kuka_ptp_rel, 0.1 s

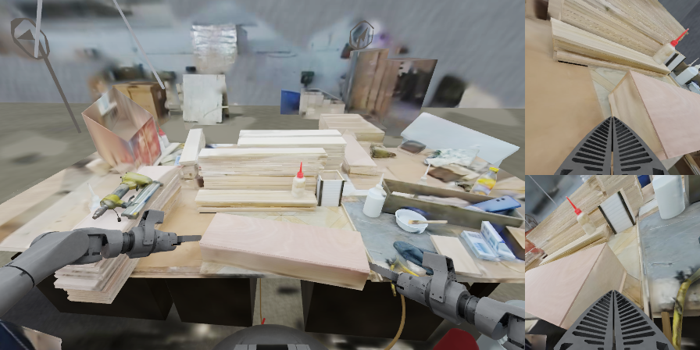R joints -103 -30 25 -108 53 -37 25, 326 -326 53, 78 41 -48, 14 -85 -51, 0. L joints 64 54 13 -82 -62 38 -31, 444 269 54, 58 -59 -56, -35 -80 48, 0. Base. Camera -118 24 659, 86 0 -51, 0 -100 0

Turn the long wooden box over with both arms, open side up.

R: PTP_REL {A1 0.00, A2 0.01, A3 -0.22, A4 0.15, A5 -0.24, A6 0.29, A7 0.11}
L: PTP_REL {A1 0.01, A2 -0.16, A3 0.01, A4 0.00, A5 0.08, A6 -0.21, A7 0.02}
